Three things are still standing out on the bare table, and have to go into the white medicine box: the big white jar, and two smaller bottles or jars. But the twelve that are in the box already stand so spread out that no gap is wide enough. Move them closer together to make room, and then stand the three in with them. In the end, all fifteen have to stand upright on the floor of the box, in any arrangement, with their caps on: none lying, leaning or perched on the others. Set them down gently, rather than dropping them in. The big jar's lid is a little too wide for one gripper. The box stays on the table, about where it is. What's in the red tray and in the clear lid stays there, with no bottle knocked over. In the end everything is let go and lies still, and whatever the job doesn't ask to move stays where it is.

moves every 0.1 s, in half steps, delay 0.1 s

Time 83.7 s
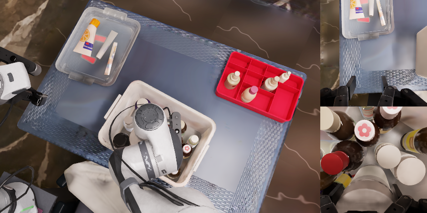C575 R487750287498600499500499400086e519614196 L404706317511597522589499455049e341618198

R511504490503500495490
R511502490503500495490
R508500491
R506500492
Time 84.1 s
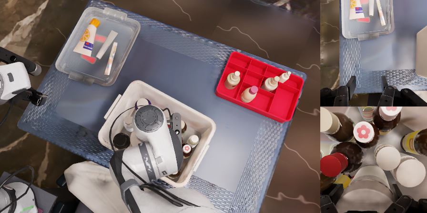C575 R488750287499600500500500400086e519614196 L404706317511597522589499455049e341618198

R504500492
R504500492
R503500495
hold
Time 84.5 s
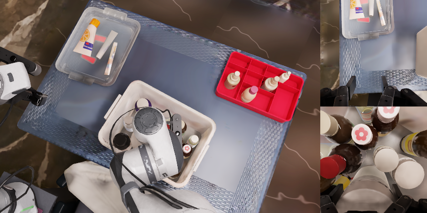C575 R489751286500600500500500400086e519613195 L404706317511597522589499455049e341618198

hold
hold
hold
R498500501500500500514
hold
